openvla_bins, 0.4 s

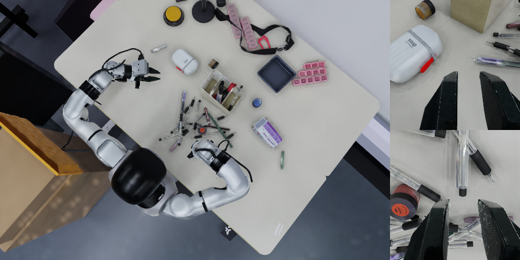R 13 72 1253, -7 4 100, -65 75 -8, 22. L -138 -199 1225, 87 5 50, 1 99 -11, 17. Camera 1328, -1 -11 -99

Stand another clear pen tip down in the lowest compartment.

128 129 128 127 129 126 72 128 128 128 128 128 128 52
